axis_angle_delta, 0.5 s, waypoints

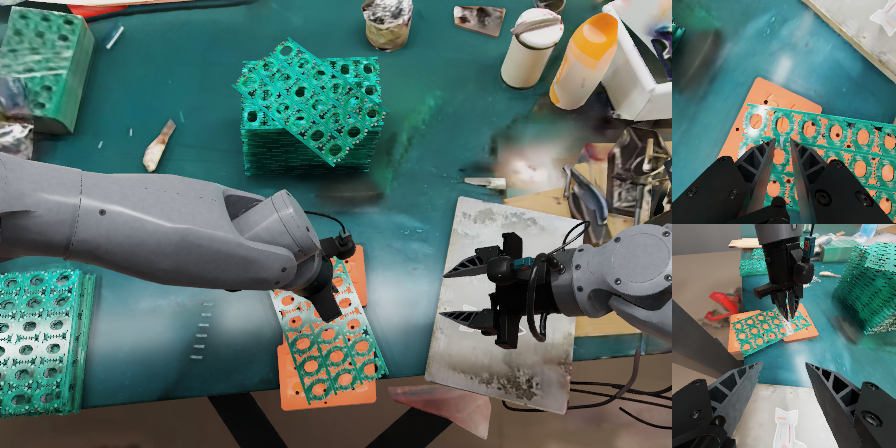R 335 -162 125, 5 73 -68, 100 -7 0, 50. L 353 11 34, 14 -21 -97, -82 -57 0, 16. Camera 101 -39 858, 40 5 -92, 12 -99 0

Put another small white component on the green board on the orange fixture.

right position: 0.0 0.0 0.0; rotation: 0.15 0.75 -0.65 0.1; gripper: 5.0
left position: -1.3 6.0 2.3; rotation: 0.03 0.01 -1.00 7.7; gripper: 1.7
